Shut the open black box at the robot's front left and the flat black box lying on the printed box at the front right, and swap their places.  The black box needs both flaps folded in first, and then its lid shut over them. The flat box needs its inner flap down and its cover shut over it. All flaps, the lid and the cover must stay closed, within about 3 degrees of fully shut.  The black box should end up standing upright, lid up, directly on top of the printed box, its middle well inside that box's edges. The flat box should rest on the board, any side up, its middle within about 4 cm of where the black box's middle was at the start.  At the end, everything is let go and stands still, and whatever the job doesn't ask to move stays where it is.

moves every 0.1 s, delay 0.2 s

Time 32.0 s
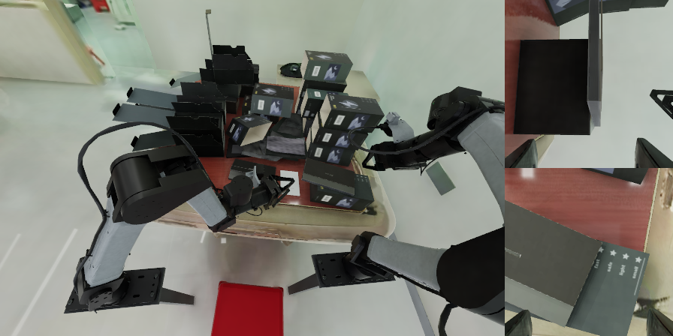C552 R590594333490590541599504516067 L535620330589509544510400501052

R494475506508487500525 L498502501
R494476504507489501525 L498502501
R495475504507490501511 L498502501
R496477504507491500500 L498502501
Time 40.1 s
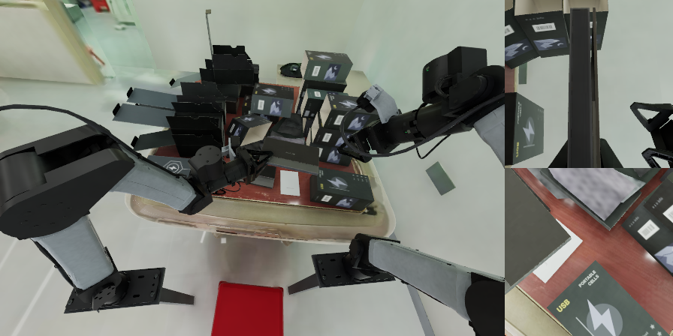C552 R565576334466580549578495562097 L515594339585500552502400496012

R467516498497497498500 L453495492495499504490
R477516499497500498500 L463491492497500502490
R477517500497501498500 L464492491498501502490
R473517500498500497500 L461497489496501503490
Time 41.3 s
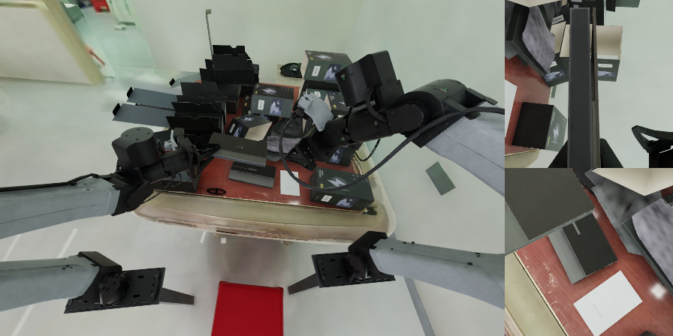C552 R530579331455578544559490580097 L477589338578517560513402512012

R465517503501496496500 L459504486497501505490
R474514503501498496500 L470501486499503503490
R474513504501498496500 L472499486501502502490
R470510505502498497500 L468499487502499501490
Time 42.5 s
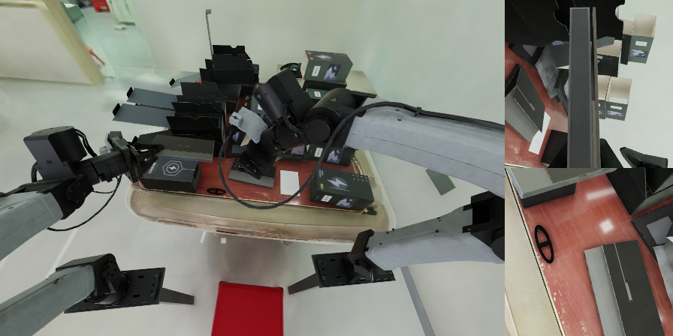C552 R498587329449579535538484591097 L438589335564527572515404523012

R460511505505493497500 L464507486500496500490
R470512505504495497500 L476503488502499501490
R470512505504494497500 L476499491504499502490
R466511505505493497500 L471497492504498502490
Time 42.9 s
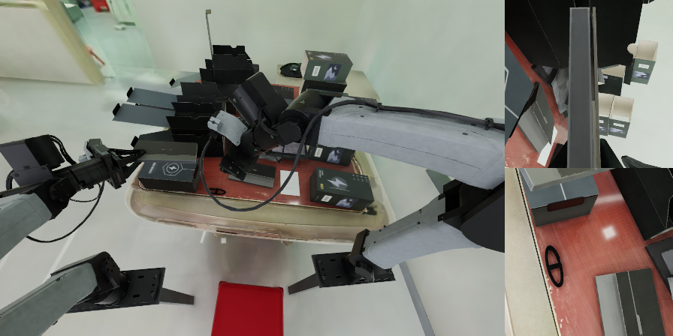C552 R487590329447578533531482593097 L426593332557530577512405528012

R459513504505492497500 L464497493504496502490
R468514502504494497500 L474495494505498502490
R469514503504494497500 L475494494506499503490
R465513504505493498500 L471495493504498502490
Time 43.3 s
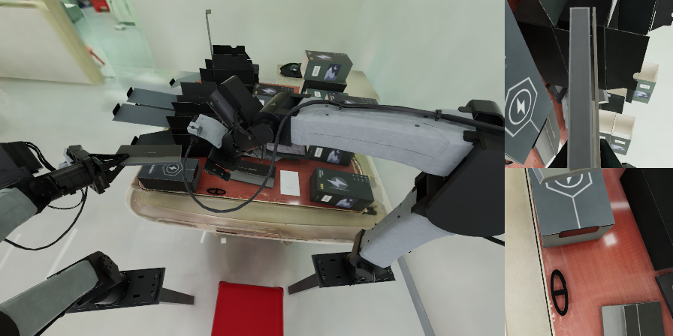C552 R476592330445578530523479595097 L414595330550532581510405531012

R458514504505491498500 L463497493504496503490
R468516501504493497500 L473495495506498504490
R470517503503494497500 L473495495506498504490
R467517504503493498500 L470495494505496503490
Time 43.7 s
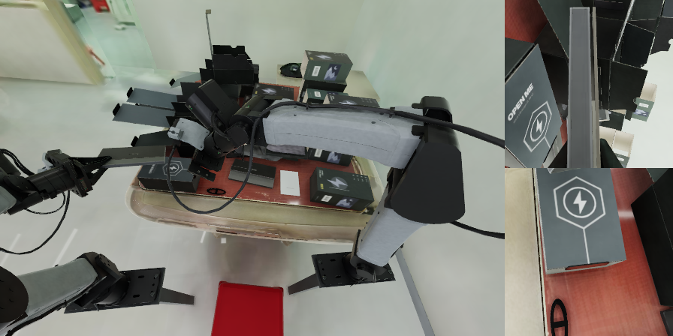C552 R465595331444577529515475596097 L402596328543533584508406533012

R463518505503492498500 L464496494504495503490
R470520502502493497500 L473495495504497502490
R478521503500496498500 L478495496505498502490
R485519505 L481495497505498502490
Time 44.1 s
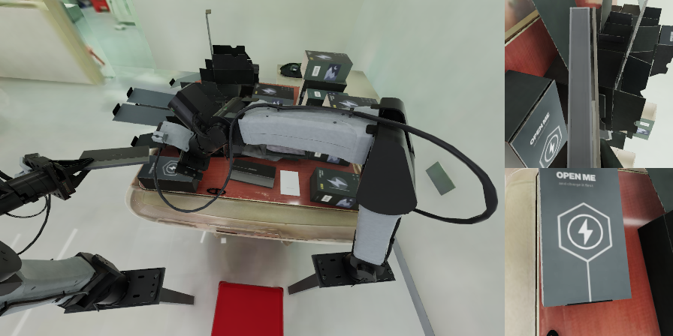C552 R455598332442577527508473596097 L391597327536535587507406535012

R488519506498499499500 L482495496504497501490
R490518507 L485494497504498500490
R491517507 L488494497503498500490
R492515507499500499500 L491494497503499500490
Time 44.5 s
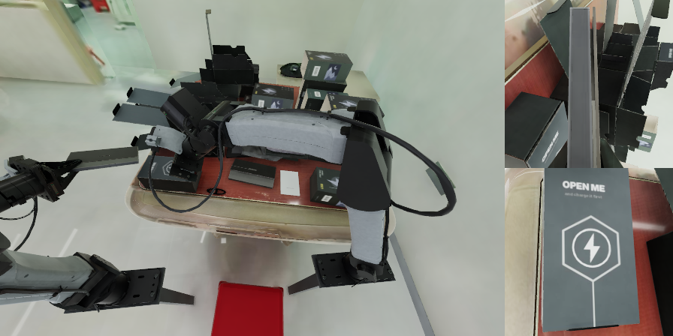C552 R451601333442578524504473596097 L383598326531535588508406534012

R493514508 L493494497503499500490
R495515509 L493495497503499499490
R496516509498501499500 L493496497503499499490
R496516510 L493496498503499499490
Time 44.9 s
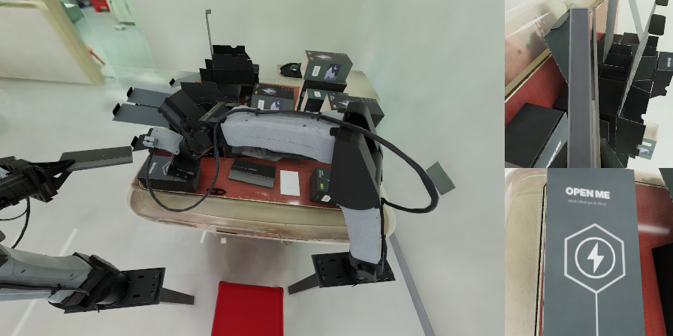C552 R448603333441578522503475597097 L379598325528535589508406534012

R497515509 L496495498503500499490
R498514508 L498494498503500500490
R499512507 L500493498503501500490
R499512507 L501493498503501500490
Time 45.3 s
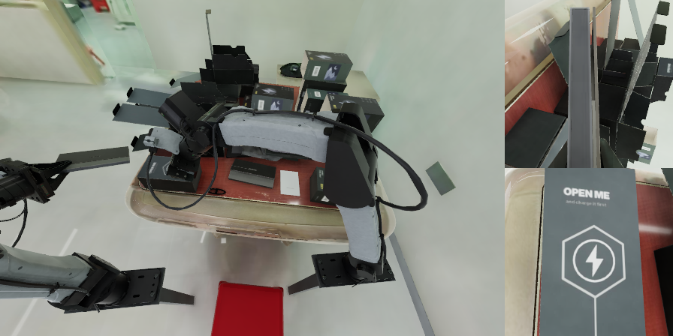C552 R448604334441578521503476597097 L377598325527535590507407535012

R499512507 L501494498503501500490
R499512507 L501495498503500499490
R499512506 L501495498503500499490
R499512506 L501495498503500498490
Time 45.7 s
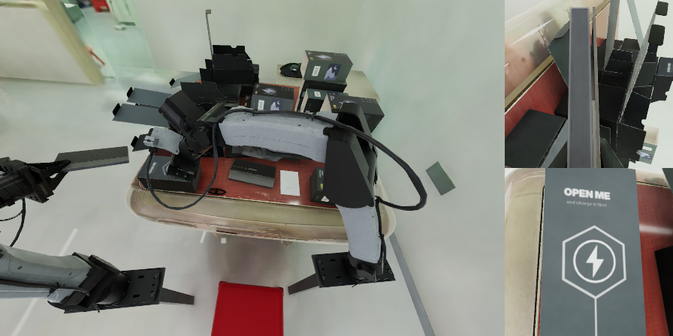C552 R447604334441578521503476597097 L376598325527535590508406535012

R499512507 L502495498502500498490
R499512507 L502495498502500498490
R499512506 L502495498502500498490
R499512506 L502495498503500498490
R499513506 L502495498503500498490
R499513506 L502496498502501498490
R499513507 L503496498502501498490
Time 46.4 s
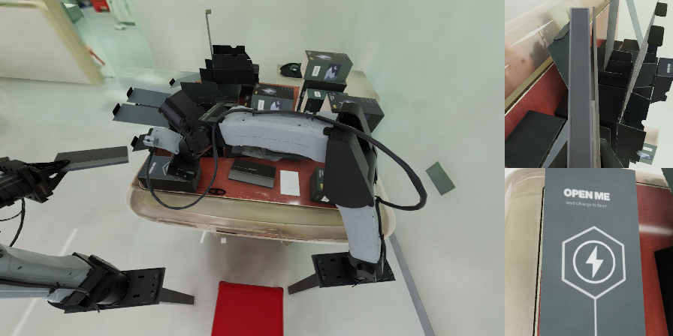C552 R447604334441578521503476597097 L376598325526535590508406534012

R499513506 L503496498503501498490
R499512506 L502495498503501499490
R499512506 L502495498503501499490
R499512506 L502495499503501499490
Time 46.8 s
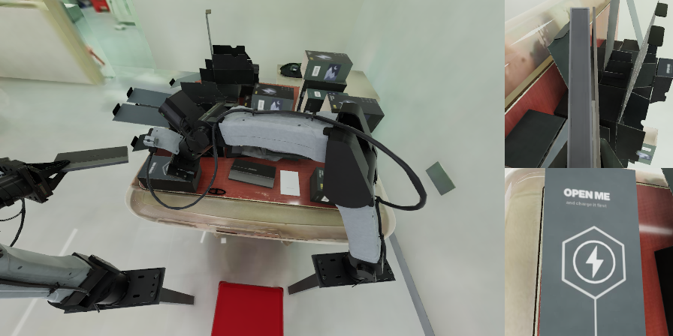C552 R447604334441578521503476597097 L376598325527535590507406535012

R499512506 L503495499503501499490
R499512506 L503496499503501499490
R500511506 L503496499503501499490
R501506505 L503496499
R501502503 L503496499
R500500502 L503496499503501499490
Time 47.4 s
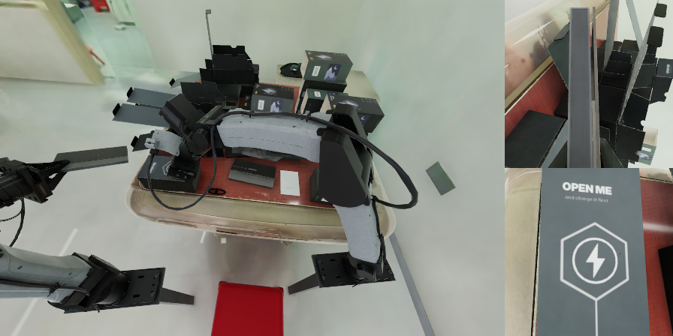C552 R447607335442579521503477597097 L376598325526535590507406534012

R500500502 L503497498
L503498498
L502499498
R501501502 L502499499
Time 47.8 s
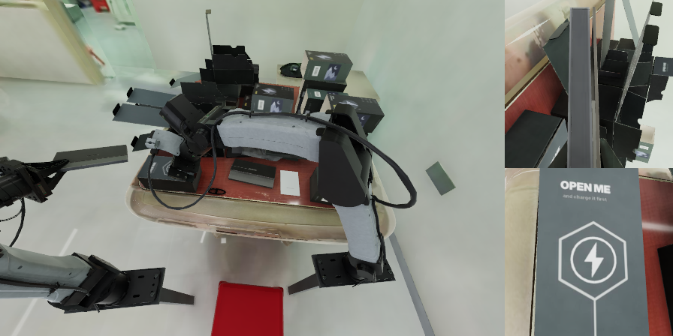C552 R447607335442579521503477597097 L376597325527533590507406533012

R500500502 L502499499
R493513505 L502499499
R485525509499501499500 L502499499
R483533509 L502499499
R488533507498500498500 L502499499
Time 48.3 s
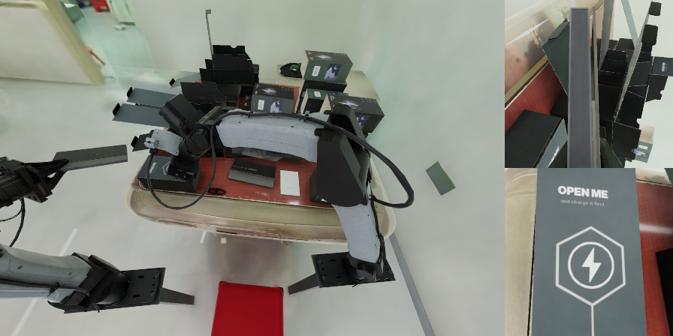C552 R445608336441578521503476597097 L376597325527533590507406533012

R491525505498501500500 L502500499
R493512507498501501500 L502500498
R495506509497500501500 L502500498
R497504509494500501500 L502500499
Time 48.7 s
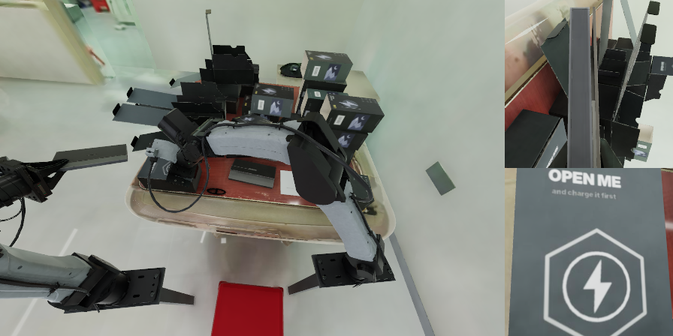C552 R441619338443580520503477597097 L376597325527533590507406532012

R499506507492500501500 L502501499
R499509505489500501500 L502501499
R500511503486501501500 L502501499
R499515502486501501500 L502501499
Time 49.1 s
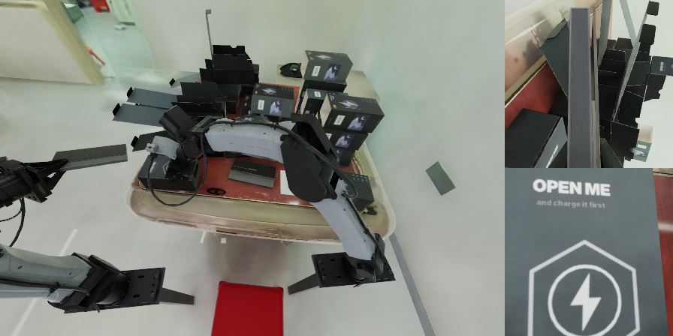C552 R439619341442580516502482598097 L376597325527533591507405532012

R498517501488501500500 L502501499
R498517500491501500500 L502501499
R498514499493501500500 L502501499
R499511498495501500500 L502501499
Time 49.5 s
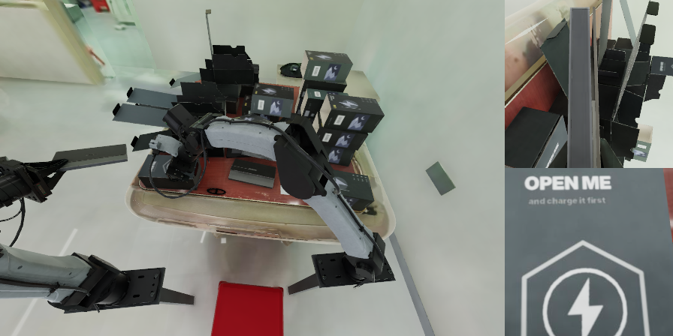C552 R438623343441581507502493600097 L376597325527533591507405532012

R497508498495501500500 L502501499
R497509498496501500500 L502501499
R498511498496501500500 L502501499
R499511498496502499500
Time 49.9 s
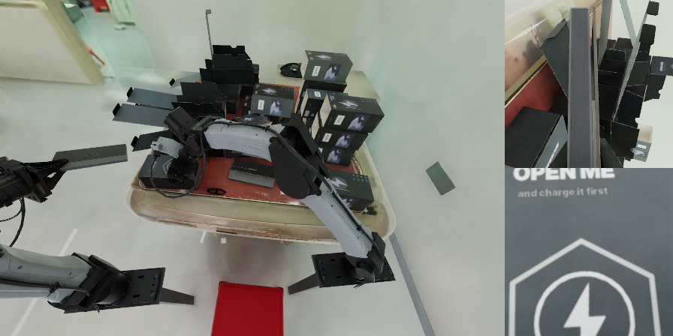C552 R438626343441581504502496600097 L376597325527533591507405532012

R499508498496501500500
R499505498497501500500
R500503498
R500502499
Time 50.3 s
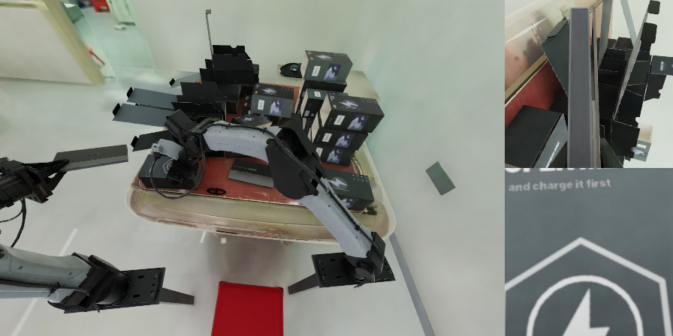C552 R437628343442581503502498600097 L377597325528533590507405532012

R500502499
R500502499
R500503498
R501504498
R501504498
R501504498
R501504498
R501504498
R501504498
R501504498497501500482
R501504498497501500482
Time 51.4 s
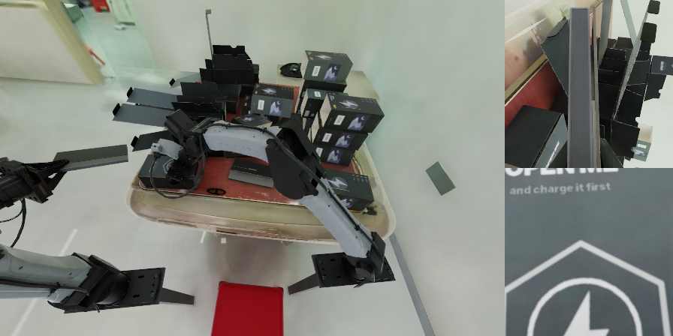C552 R437628343441581503502498600097 L377597325527533590507405532012

R501504498498501500486
R501504498498501499486
R501504498498501499486
R501489499
R502474498
R501470499
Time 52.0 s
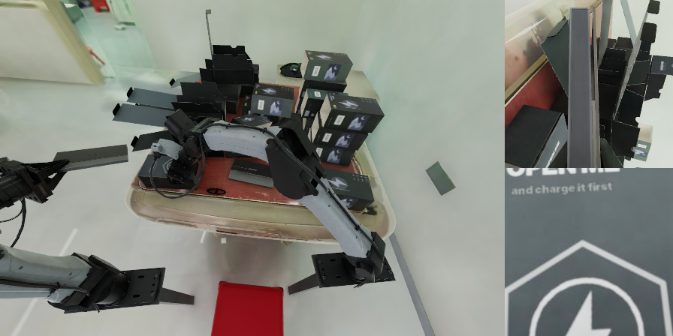C552 R437628343442581503502499600095 L377597325527533590507405532012

R504462499500502503490
R511457497501502504490
R519451494500502503490
R528442492501502504490
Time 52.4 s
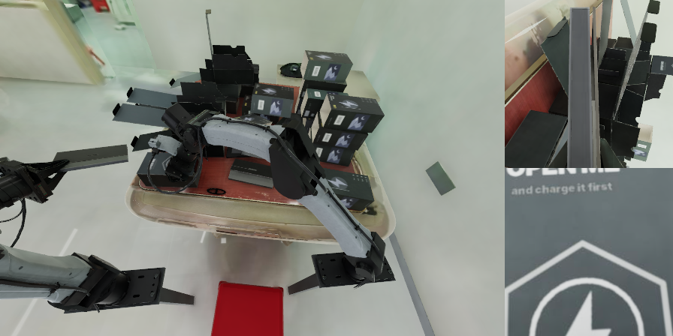C552 R439624342444583501503501600095 L377597325527533590507405532012

R531435492503502506490
R534436491503502506490
R524450493503501506490
R528463494502501505490
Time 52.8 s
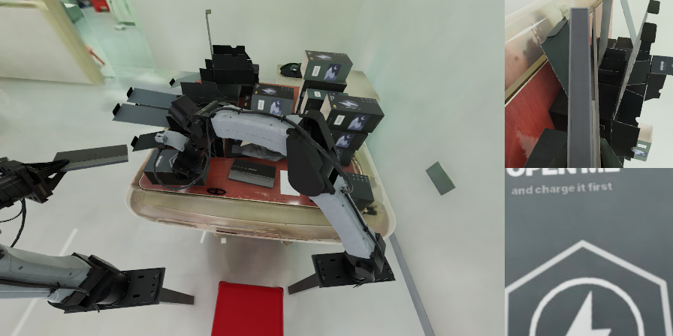C552 R448616340446584501505502600095 L377597325527533590507405532012

R536475493501500504490
R544477492501500503490
R533473494502499505490
R531469493503499506490
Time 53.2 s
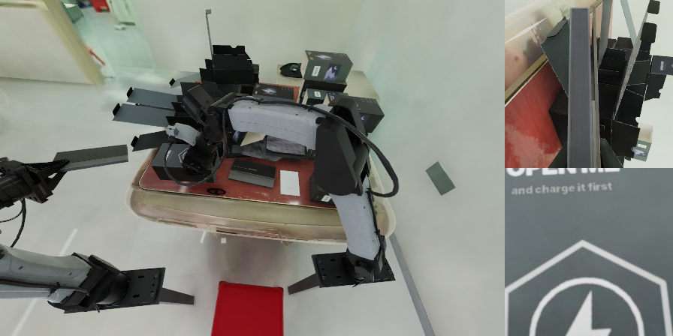C552 R458610339446584502508502600095 L377597325527533590507405532012

R534471491503498506490
R542475489502498505490
R532477493502498505490
R531477492503498505490
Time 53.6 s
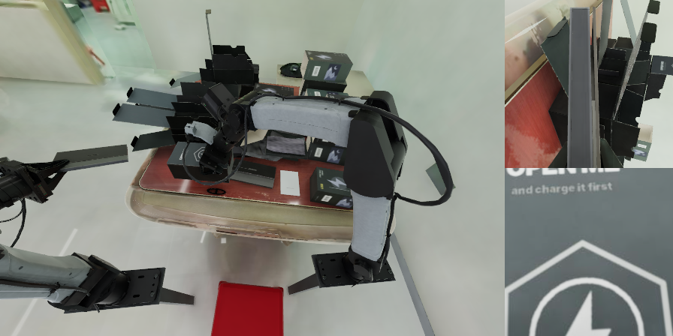C552 R470608339446584504510502599095 L377597325527533590507405532012

R534479490502498505490
R542480488502498504490
R532480491503498505490
R532480490503497504490
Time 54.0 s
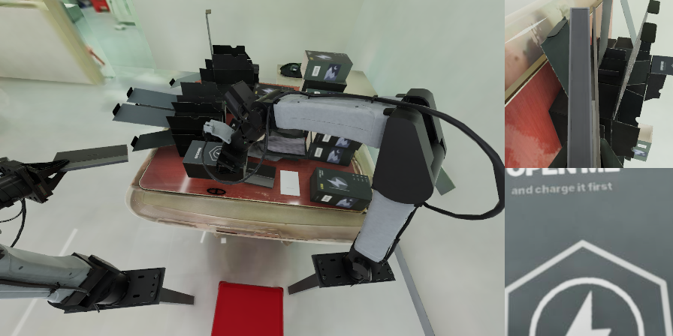C552 R482606339445583504512503599095 L377597325527533590507405532012

R535484488502497504490
R542485488501498503490
R532485489501497503490
R531485488502497504490
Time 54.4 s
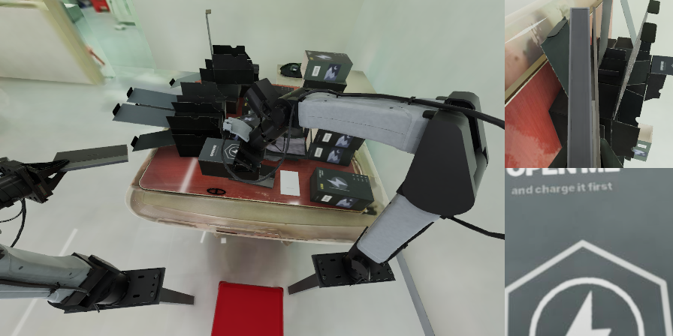C552 R493603339444583506514502599095 L377597325527533590507405532012

R534488487502496504490
R542489486501497503490
R530488488502497504490
R529489487502496504490
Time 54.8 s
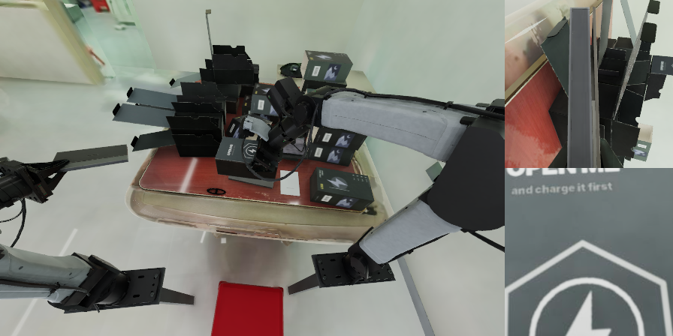C552 R506601339445583507515502599095 L377597325527533590507405532012

R532492486502496504490
R540493486501497504490
R528492487502496504490
R527493487503495504490 L513504504500502500490
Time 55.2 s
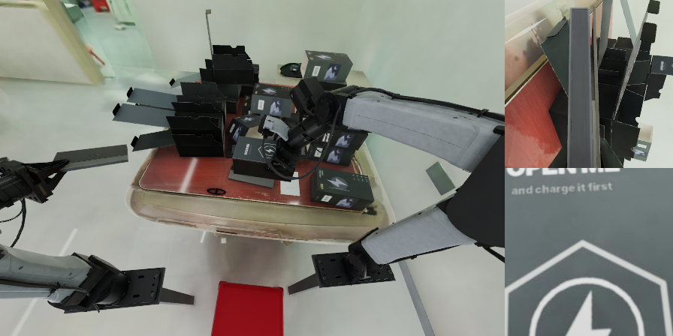C552 R518600339445583508517503598095 L377597325527533590507405532012

R530495486502495504490 L525509508500505500490
R538496485502496504490 L536512511499507497490
R526495487503495504490 L528511509498505496490
R524495487504494504490 L527512509497504495490
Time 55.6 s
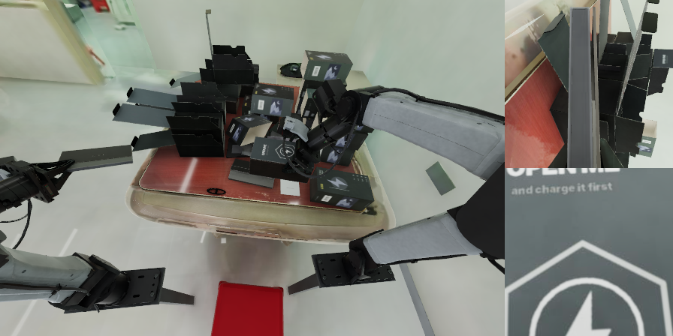C552 R530600338445583508519503598095 L381598326530531590511405529012

R528497486503495504490 L529513510498504496490
R536499486502496504490 L535515512497505496490
R524497488503495504490 L526513508496503495490
R522497489504494505490 L526514508495503495490
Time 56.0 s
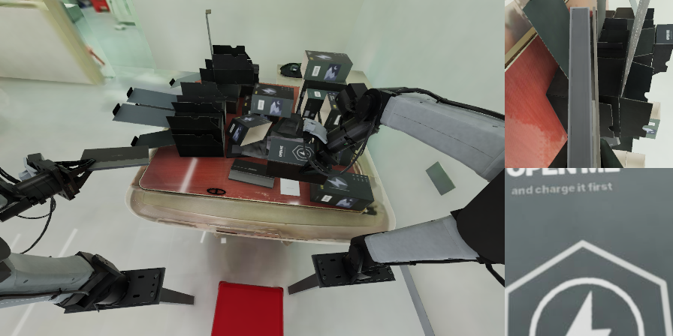C552 R543600337445583508520504598095 L391601330537529588515404525012

R525498488504495505490 L528515510496503496490
R533500489504496504490 L534517512496505496490
R522500490504495504490 L524514509495502495490
R521501491503494504490 L523515509494501496490
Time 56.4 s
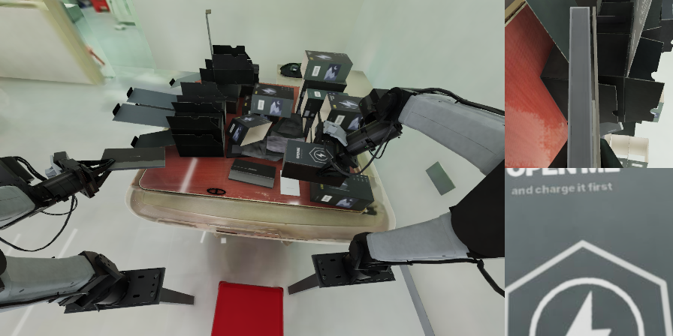C552 R555600336445583510522503598095 L402604333544528586517404523012

R525501492503495505490 L527518511495502497490
R533500494503496504490 L533521513494504496490
R523496498506495503490 L522521509492501495490
R523495499507495502490 L521524509492501495490
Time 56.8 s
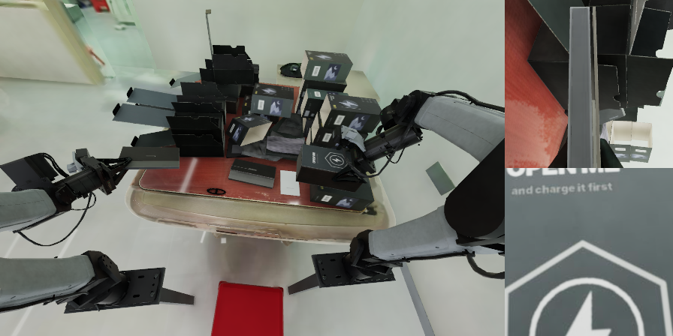C552 R566603334444582508522506597095 L412606337550526583519404519012

R528496497506496502490 L523524511495501497490
R534498497505497502490 L527528511494503497490
R526499498505496501490 L520526508492501496490
R516506498505495501490 L511527507493498497490
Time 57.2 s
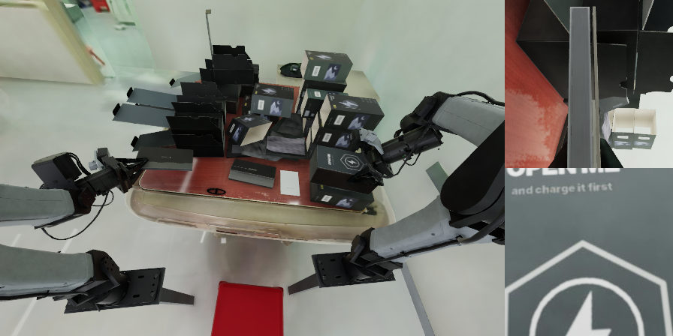C552 R577603333442581510523505597095 L421610340556525579520403517012

R509510498504496501490 L505527506495497497490
R507513497502497501490 L503530504494497497490
R503511496 L502526502493497497490
R497511494500498502490 L501522501495497497490
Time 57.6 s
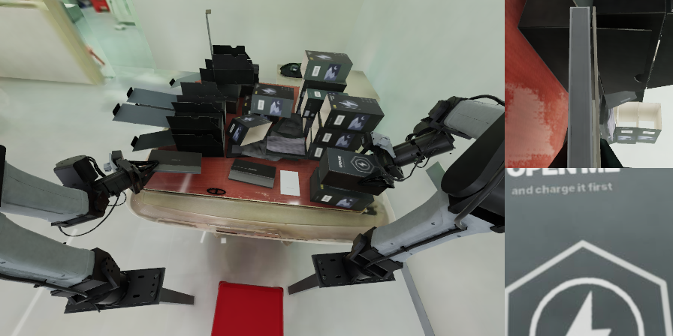C552 R585606334442581511521501598095 L425616342558524578519403516012

R494511494500498503490 L500519502496497498490
R493511493499499503490 L500521501495497497490
R493511493499499503490 L500519501495497498490
R493510493499500503490 L500519501495498498490
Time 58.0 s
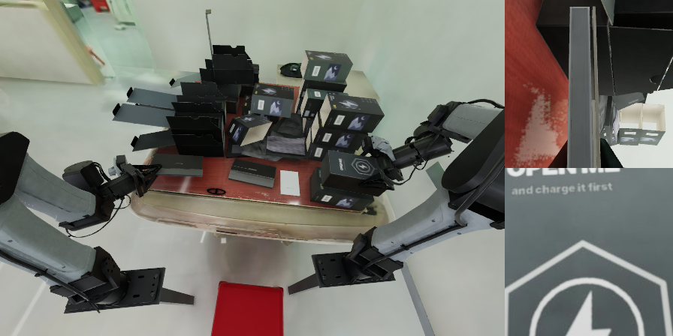C552 R587609335443581512519500598095 L426620342558524578518403516012

R493510493499500503490 L500518501495498498490
R493510493499500503490 L499518501496498498490
R493508493498500504490 L500515501496498498490
R492506493498499504490 L500512501495498498490
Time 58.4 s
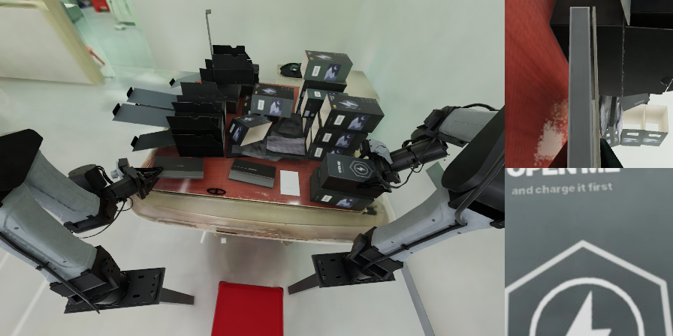C552 R587611334443581512519499598095 L426623342558523578517403517012

R492505493498499503490 L500509501496498498490
R493505493498499503490 L500508501496498499490
R493505493498499503490 L500508501496498499490
R493505493498500503490 L500509501496498499490
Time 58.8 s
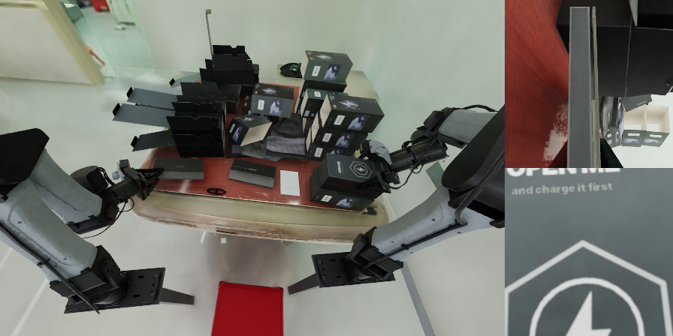C552 R587612335443581512520499598095 L426625342558523578516403517012

R493505493498499503490 L500508501496498499490
R493505493498499503490 L500508501496498499490
R493505493498499503490 L500508501496498499490
R493505493498499503490 L500508501496498499490
R493505493498499503490 L500508501496498499490
R493505493498500502490 L500508501496498499490
R493505494498500502490 L500507501497499499490
R493505493497500502490 L499504501
